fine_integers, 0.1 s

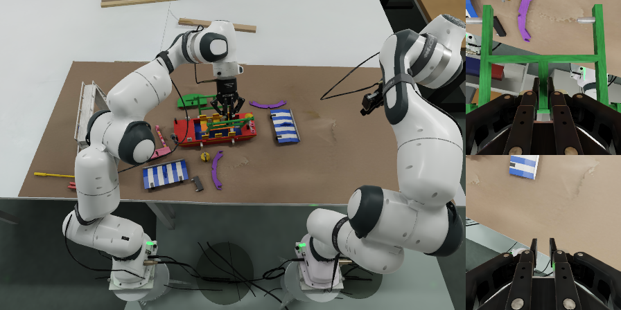R 389 -478 349, -6 20 -98, 37 -90 -21, 19. L 417 -4 234, -64 -7 -76, 27 -95 -14, 12. Camera -189 -7 1126, 46 -1 -89, 0 -100 2
38865,-47761,34918,-28767,-5664,362,1933,41730,-411,23386,-28778,-4692,10663,1197

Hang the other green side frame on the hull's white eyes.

38861,-47773,34915,-28769,-5668,365,1902,41620,-1236,20022,-29121,-3146,12223,0
